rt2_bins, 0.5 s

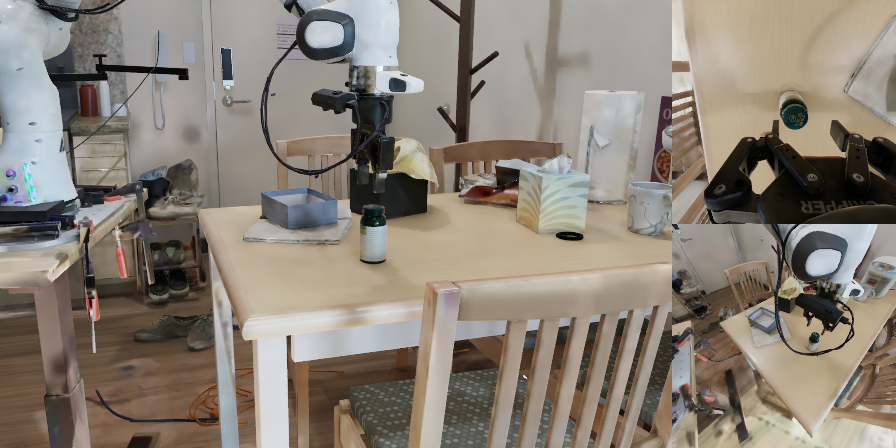R 668 -164 146, -1 1 -100, -30 95 1, 68. Camera 542 -1342 382, 5 97 -25, 100 -5 0

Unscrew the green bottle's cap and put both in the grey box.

0 128 128 117 128 128 128 58
